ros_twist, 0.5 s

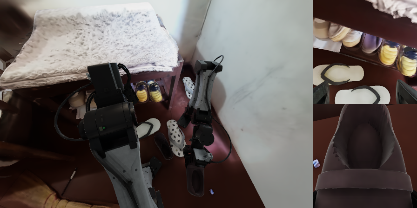R -162 54 131, -42 73 -54, 86 51 2, 74. L 232 84 407, 64 -36 -67, -38 -92 13, 72. Camera -21 189 750, 30 -42 -86, -79 -61 1

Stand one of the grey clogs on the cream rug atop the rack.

right_twist: {linear: {x: 0.111, y: -0.041, z: 0.249}, angular: {x: 0.36, y: 0.02, z: -0.24}}
right_gripper: {position: 0.032}
left_twist: {linear: {x: -0.081, y: -0.071, z: -0.255}, angular: {x: 0.32, y: 0.62, z: -0.08}}
left_gripper: {position: 0.072}
